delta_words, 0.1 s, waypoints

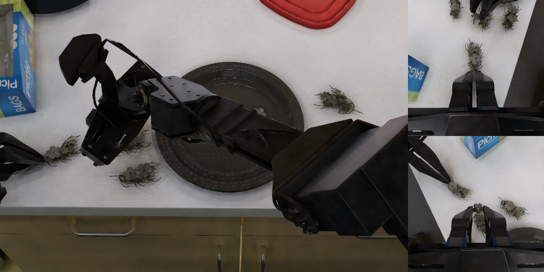R -180 797 456, -52 81 28, 46 -2 89, 18. L -282 836 425, 69 66 28, 37 0 -93, 3. Camera 852, -3 88 48, 100 4 0

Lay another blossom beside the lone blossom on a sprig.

R left 23 up 9 near 5 tipaway 1 ccw 1 tipleft 1 close 7 L left 1 away 1 tipaway 0 close 3
